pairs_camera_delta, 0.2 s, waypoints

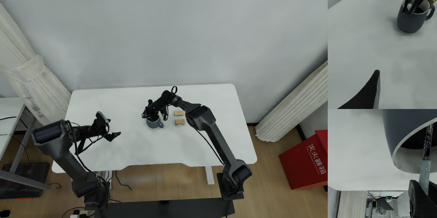R -119 42 1118, -65 48 59, 13 84 -53, 10. L -278 100 1013, 59 -7 81, 65 64 -42, 99. Camera 1079, -1 -52 -85

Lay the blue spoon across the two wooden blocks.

R: position x=-1 y=-2 z=-4 rotation rx=+0.1 ry=-0.1 rz=+0.0 grip=-10 | L: position x=+0 y=+0 z=+0 rotation rx=+0.0 ry=+0.0 rz=-0.1 grip=+1
